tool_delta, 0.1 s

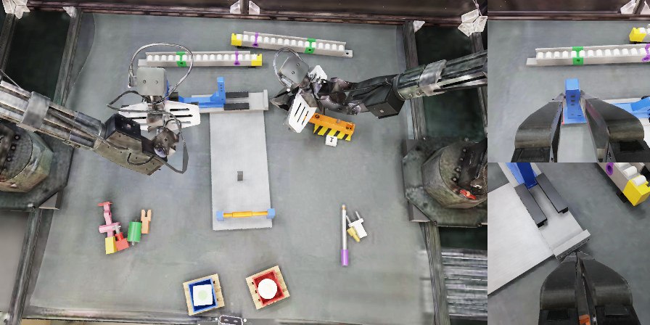R 82 751 382, -66 67 33, 44 -1 90, 0. L -157 682 368, -5 50 87, 100 0 6, 14. Camera 784, 1 96 29, 100 -1 0

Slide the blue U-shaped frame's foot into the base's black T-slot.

R500500500 L500505500501500501486
